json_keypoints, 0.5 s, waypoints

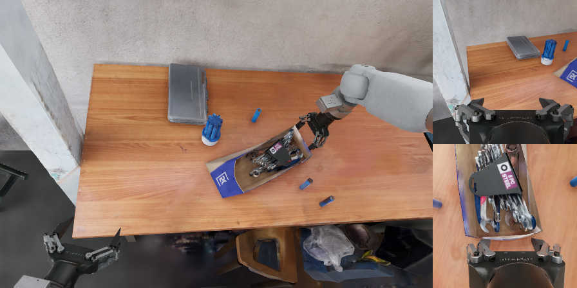R 595 -270 19, -6 18 -98, 96 29 0, 76. L 309 335 181, 79 -23 -56, -28 -96 0, 102. Camera 150 196 859, 45 -18 -87, -8 -98 16
{"right": {"points": [601.4, -290.7, 136.6, 548.8, -283.7, 18.8, 640.5, -255.5, 18.6]}, "left": {"points": [213.6, 362.8, 248.3, 292.1, 277.0, 180.7, 325.9, 394.0, 181.0]}}

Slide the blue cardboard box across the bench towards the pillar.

{"right": {"points": [588.0, -230.2, 133.0, 532.1, -238.2, 14.6, 624.0, -186.1, 14.9]}, "left": {"points": [213.3, 363.2, 247.7, 291.5, 277.3, 179.7, 325.3, 394.3, 180.0]}}
